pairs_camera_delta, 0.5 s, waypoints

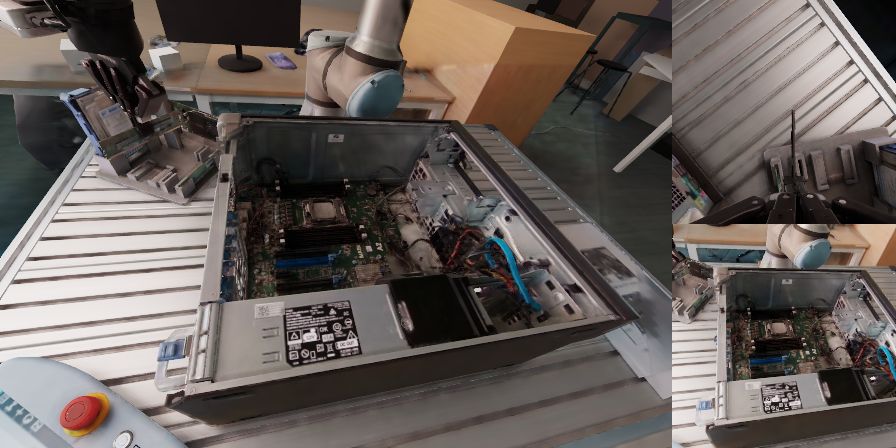R -305 -153 420, -20 63 75, -87 -47 16, 2. Camera 410, 13 -65 -75

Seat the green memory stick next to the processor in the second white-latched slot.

position x=+44 y=-15 z=-105 rotation rx=-1.0 ry=+6.4 rz=+6.4 grip=-2
